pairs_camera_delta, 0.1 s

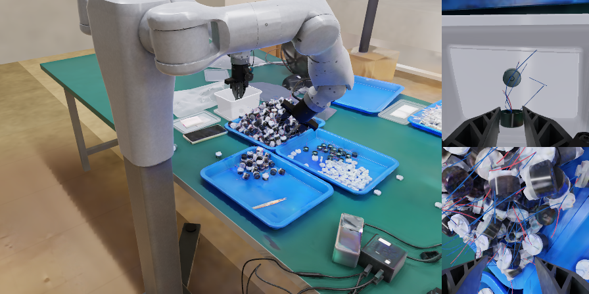R 215 -56 1211, -46 55 70, 81 58 7, 38. L 71 -208 1505, 0 86 50, -77 32 -55, 18. Camera 651, 0 -86 -51

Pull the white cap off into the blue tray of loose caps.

R: position x=-12 y=-8 z=-1 rotation rx=+2.9 ry=-0.5 rz=+5.5 grip=+1 | L: position x=+1 y=+13 z=+7 rotation rx=-0.1 ry=+0.2 rz=-0.3 grip=-18
